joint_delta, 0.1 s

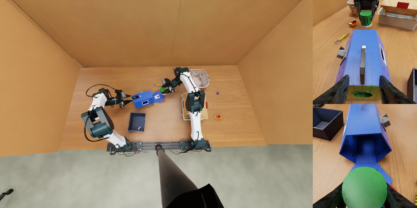R joints 11 147 132 -86 -57 -100, 429 -28 109, -25 81 -53, 96 26 -5, 43. L joints 22 108 71 -63 67 102, 347 226 144, 29 -88 -37, -95 -32 -1, 39. Camera 19 35 896, 35 -1 -94, -2 -100 0

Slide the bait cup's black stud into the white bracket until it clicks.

R502533486520491440457 L500508500495511504501
